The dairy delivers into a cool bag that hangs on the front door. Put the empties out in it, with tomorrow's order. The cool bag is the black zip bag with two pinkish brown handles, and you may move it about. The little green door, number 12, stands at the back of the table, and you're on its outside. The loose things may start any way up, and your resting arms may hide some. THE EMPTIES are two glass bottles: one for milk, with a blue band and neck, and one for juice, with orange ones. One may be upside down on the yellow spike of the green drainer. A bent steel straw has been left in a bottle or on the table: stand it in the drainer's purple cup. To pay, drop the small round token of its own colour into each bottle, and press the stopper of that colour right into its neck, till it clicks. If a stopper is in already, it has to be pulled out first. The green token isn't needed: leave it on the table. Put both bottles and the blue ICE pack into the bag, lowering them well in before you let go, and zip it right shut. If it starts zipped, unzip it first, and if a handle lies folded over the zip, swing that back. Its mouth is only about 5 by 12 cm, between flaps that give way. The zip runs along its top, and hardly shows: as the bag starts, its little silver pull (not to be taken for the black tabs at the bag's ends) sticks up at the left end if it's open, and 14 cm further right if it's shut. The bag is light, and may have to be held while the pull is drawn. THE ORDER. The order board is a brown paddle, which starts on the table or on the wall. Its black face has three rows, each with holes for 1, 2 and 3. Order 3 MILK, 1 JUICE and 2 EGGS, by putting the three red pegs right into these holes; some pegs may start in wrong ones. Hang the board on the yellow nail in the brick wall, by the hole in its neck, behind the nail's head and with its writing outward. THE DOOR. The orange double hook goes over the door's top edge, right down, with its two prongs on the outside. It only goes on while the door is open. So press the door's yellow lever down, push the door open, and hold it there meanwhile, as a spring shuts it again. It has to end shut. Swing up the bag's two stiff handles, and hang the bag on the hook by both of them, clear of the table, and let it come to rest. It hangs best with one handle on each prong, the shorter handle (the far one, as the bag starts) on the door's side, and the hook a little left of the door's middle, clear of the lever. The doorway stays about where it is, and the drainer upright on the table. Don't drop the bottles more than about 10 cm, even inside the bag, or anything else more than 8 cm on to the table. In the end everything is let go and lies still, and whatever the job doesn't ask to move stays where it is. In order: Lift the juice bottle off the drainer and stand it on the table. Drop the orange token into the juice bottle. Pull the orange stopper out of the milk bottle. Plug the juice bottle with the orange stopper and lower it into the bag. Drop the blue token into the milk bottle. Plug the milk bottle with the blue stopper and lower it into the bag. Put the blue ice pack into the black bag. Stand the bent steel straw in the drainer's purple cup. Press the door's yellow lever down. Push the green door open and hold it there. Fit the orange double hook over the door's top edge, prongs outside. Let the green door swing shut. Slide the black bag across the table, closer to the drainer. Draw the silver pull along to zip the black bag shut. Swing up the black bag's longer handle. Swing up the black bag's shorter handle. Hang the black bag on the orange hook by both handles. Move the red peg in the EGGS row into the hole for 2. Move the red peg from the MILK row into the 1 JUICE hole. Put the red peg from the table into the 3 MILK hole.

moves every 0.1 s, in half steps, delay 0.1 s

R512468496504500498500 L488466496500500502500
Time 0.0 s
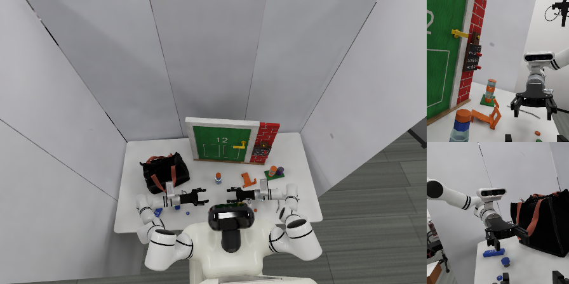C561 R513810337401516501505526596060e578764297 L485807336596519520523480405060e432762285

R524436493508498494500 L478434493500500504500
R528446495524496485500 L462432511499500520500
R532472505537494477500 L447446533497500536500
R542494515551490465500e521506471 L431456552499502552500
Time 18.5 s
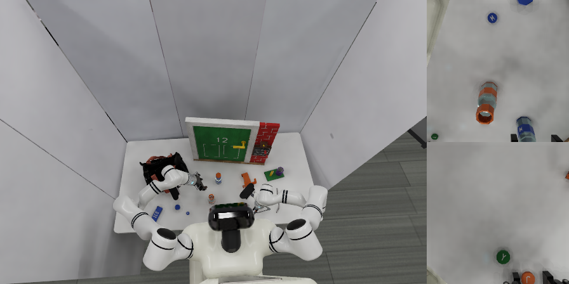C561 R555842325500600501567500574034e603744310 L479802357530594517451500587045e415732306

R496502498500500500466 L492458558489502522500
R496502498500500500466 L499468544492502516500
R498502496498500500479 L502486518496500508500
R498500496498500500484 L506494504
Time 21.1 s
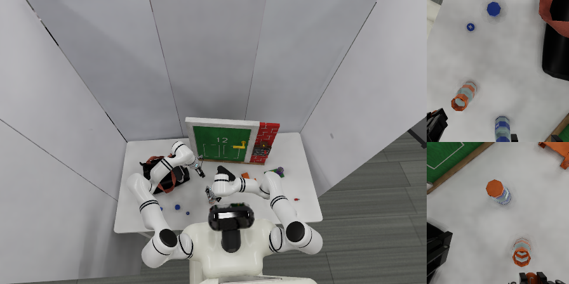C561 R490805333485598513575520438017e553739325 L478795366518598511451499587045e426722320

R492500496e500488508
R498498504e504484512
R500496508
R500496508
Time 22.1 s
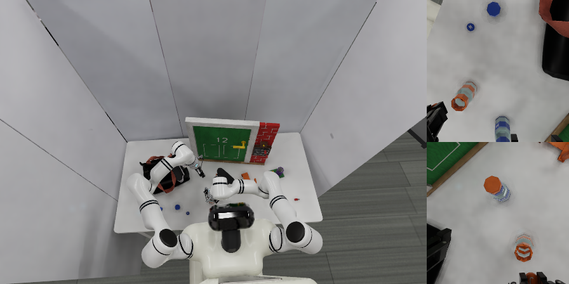C561 R489805333484598514575521437017e553739325 L478795366518598511451499587045e426722320

hold
R504518512
R505532522
R508530518
R504524512e514484514
R504524510e514478516
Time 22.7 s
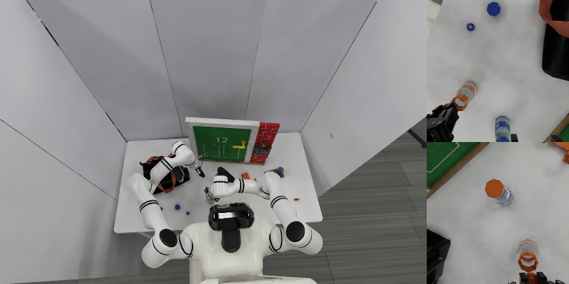C561 R490811335484598514575521437017e554739325 L478795366518598511451499587045e426722320

R506520516
R504518512
R504514504
R502512500e506486508
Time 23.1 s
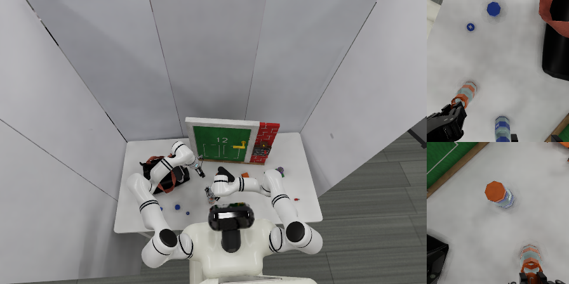C561 R490814338484598514574521437017e556737327 L478795366518598511451499587045e426722320

R500514498e504484510
R502512504
R504512504
R502512500
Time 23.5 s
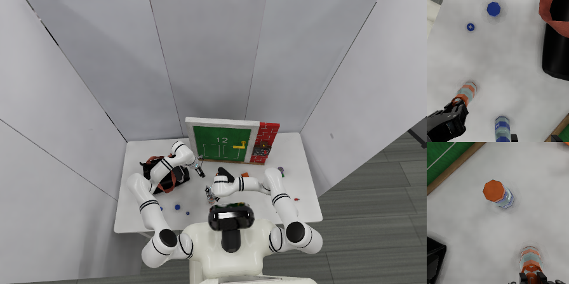C561 R490816338484598514575521437017e556735328 L478795366518598511451499587045e426722320

R502508500498500500514
R500504496498498500512e502490506
R500502496500500500510e500490506
hold
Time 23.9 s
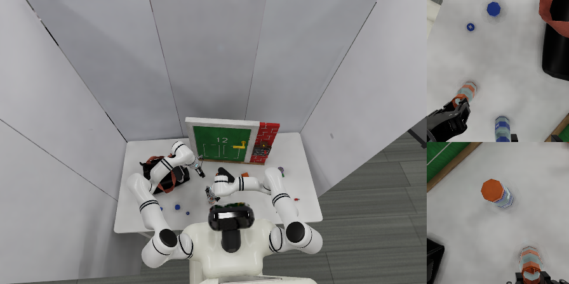C561 R491817338484598514574521437027e556735328 L478795366518598511451499587045e426722320

hold
hold
hold
hold
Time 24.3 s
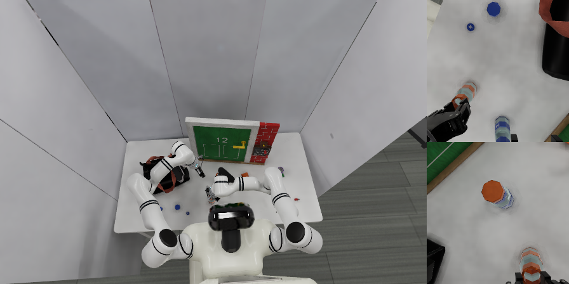C561 R491817338484598514575521437027e557734329 L478795366518598511451499587045e426722320

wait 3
R506470506498510504528
R512440512496520506528
R531440537492548516518
R545454549485574524500
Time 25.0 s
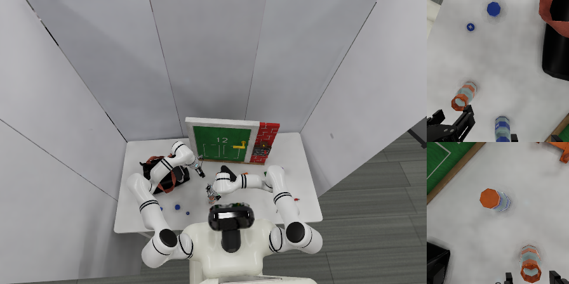C561 R492808340480597513560523424054e562733329 L478795366518598511451499587045e426722320

R560464560479588527500
R556464560479592529500
R555468555475594529500
R551474551473590529500
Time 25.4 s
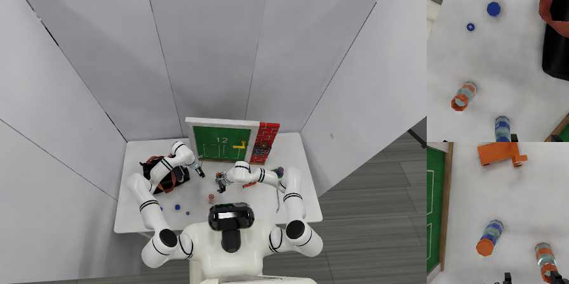C561 R503801352469594515494514401055e577737327 L478795366518598511451499587045e426722320

R545480545469590531500
R541486541465590533500
R535492537463588533500
R531498535461586533500
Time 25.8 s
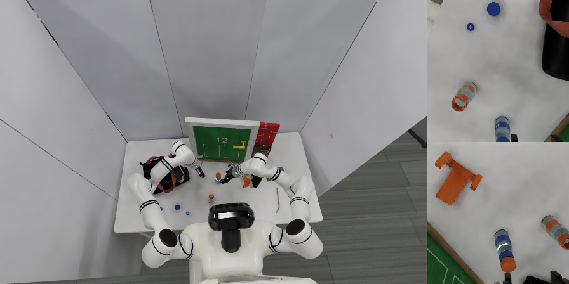C561 R511797361458589517434483426055e586744321 L478795366518598511451499587045e426722320

R521504529457584533500
R517508524455584535500
R509514520451582537500
R508520516449580537500
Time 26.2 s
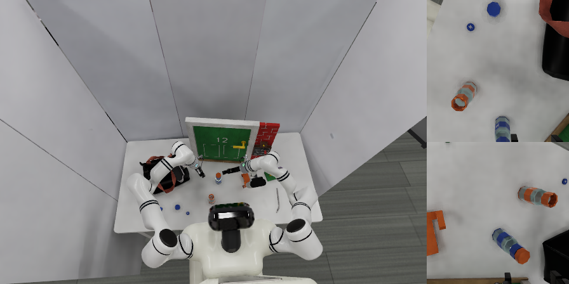C561 R515798367447583519415449488055e588751313 L478795366518598511451499587045e426722320

R502526512447578537500 L524510505
R500530510445576537500 L550518507
R494538506441574536500 L580524512
R490542502441572536500 L590526514
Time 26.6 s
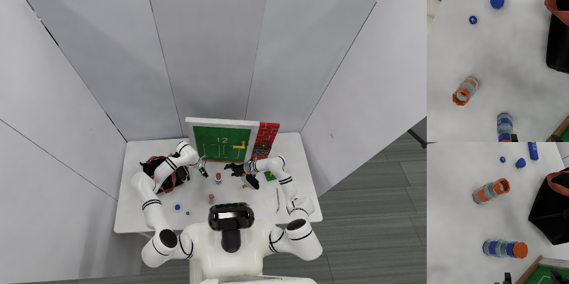C561 R515804370437575520443438555055e585757306 L486799367518598511450500587045e433723322

R484548496439570536500 L586524512
R480552493435568536500 L576520510
R478554491439560534500e487514476 L556516507
R476552489445552533500e497510478 L544512505
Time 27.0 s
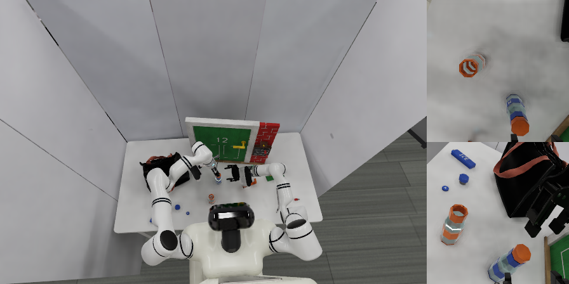C561 R511813369428567520494465594055e579762300 L500803369518598511451500587045e444725325

R484546490455542525500 L524506503
R486538492461536521500 L510500500
R486526496472528517500
R488520496478520513500e506500496
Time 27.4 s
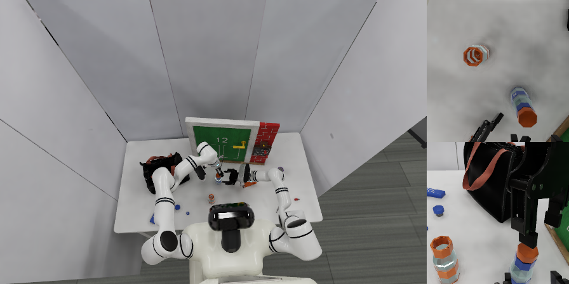C561 R509821367424561522523494597055e578764297 L503804370518598511451500587045e448725326

R492510498488510508500e514498500
R506506500
R506502502
hold
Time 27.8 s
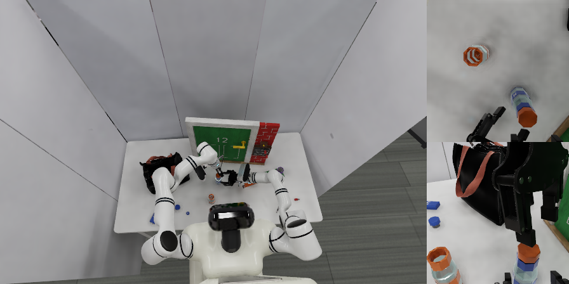C561 R508822367423560522527500596055e578764297 L503804370518598511451500587045e448725326

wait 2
R490520504 L492520498
R480536507 L486538494
R478528503 L486536490
R478516505 L496526492
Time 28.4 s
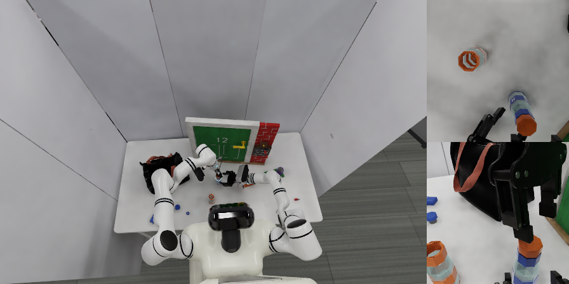C561 R506828368423560522527500596055e577763299 L501809369518598511451499587045e447727325

R480518505e502492514 L500524496
R478516505e506492516 L498526496
R490516506 L498522496
R494508506 L498514496
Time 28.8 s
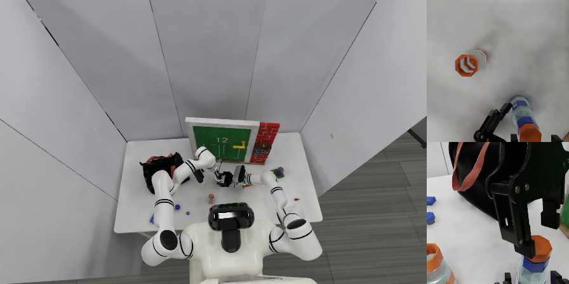C561 R502831369423560522527500596055e576762301 L501813369518598511451499587045e446730324

R492506502 L500512498
R488504504 L502512500
R486504504 L504514498
R486504504e504494510 L504514498
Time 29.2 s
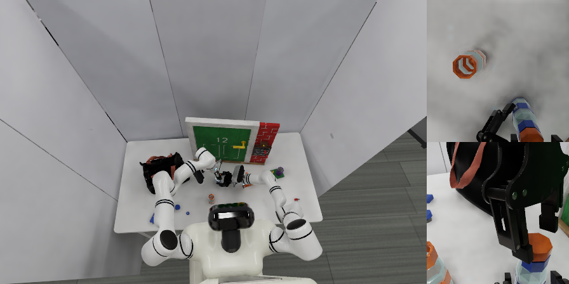C561 R501833369423560522527500596055e575761303 L501815369518598511451499587045e447731324

R486506502e506494510 L502514500
R496506504 L502510500
R498502504500502498460 L502506498498502500460
R498500502500500500460 L502502498498502500460
